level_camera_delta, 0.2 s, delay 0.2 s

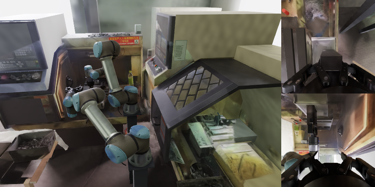R -618 709 1490, -14 0 99, -99 0 -14, 88. L -527 894 1666, 1 100 0, 11 0 -99, 65. Camera 1223, 0 47 88, 100 0 0

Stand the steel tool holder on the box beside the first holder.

R500500500 L499485502501500500460
